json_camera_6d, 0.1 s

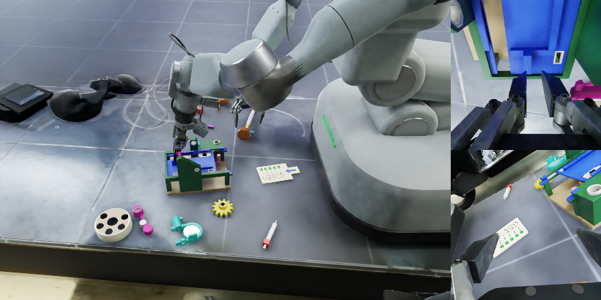R 81 -90 1277, -7 90 -44, -90 13 41, 92. L -160 21 1145, -25 77 59, 15 64 -76, 17. Camera 873, 0 -76 -65
{"right": {"position": [0.081, -0.090, 1.277], "rotation": [-0.429, -0.420, -0.799, -0.901, 0.135, 0.413], "gripper": 0.092}, "left": {"position": [-0.160, 0.021, 1.145], "rotation": [0.957, 0.099, 0.271, 0.150, 0.635, -0.758], "gripper": 0.017}}

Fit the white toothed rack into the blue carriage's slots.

{"right": {"position": [0.081, -0.090, 1.277], "rotation": [-0.429, -0.420, -0.799, -0.901, 0.134, 0.413], "gripper": 0.092}, "left": {"position": [-0.157, 0.014, 1.149], "rotation": [0.959, 0.099, 0.266, 0.141, 0.645, -0.751], "gripper": 0.018}}
